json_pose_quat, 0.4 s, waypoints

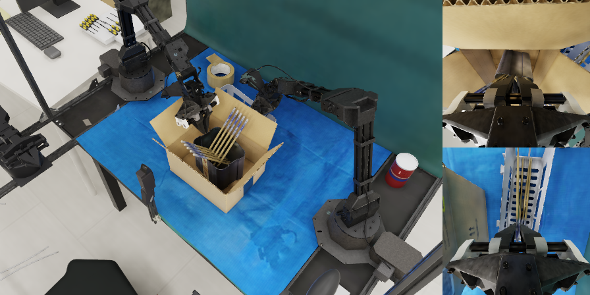R 142 1 71, -9 38 -92, 100 3 -8, 4. L -65 50 143, -4 -33 -94, 100 2 -5, 0. Camera -617 -523 1074, 46 41 -79, 67 -74 0
{"right": {"position": [0.142, 0.001, 0.071], "rotation": [0.167, -0.687, -0.699, -0.106], "gripper": 0.004}, "left": {"position": [-0.065, 0.050, 0.143], "rotation": [0.100, 0.688, 0.706, -0.135], "gripper": 0.000}}

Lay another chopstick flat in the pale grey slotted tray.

{"right": {"position": [0.139, -0.005, 0.042], "rotation": [0.174, -0.684, -0.698, -0.120], "gripper": 0.016}, "left": {"position": [-0.064, 0.052, 0.138], "rotation": [0.092, 0.688, 0.708, -0.127]}}
